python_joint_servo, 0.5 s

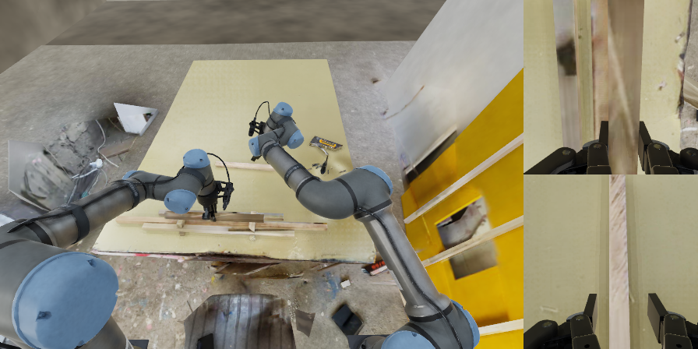R joints -64 -155 -36 -65 114 -53, 843 -20 53, 1 46 -89, 99 -14 -6, 46. L joints -104 -104 -108 -61 88 80, 471 133 103, -6 -2 -100, -99 9 5, 25. Camera -42 -68 951, 65 1 -76, -2 -100 -3
right.servo_j([-1.118, -2.711, -0.627, -1.143, 1.995, -0.933])
right.gripper.move(0.046)
left.servo_j([-1.821, -1.820, -1.881, -1.061, 1.539, 1.395])
left.gripper.move(0.025)

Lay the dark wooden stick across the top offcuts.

right.servo_j([-1.119, -2.713, -0.628, -1.143, 1.995, -0.933])
right.gripper.move(0.045)
left.servo_j([-1.826, -1.848, -1.910, -1.004, 1.540, 1.408])
left.gripper.move(0.000)
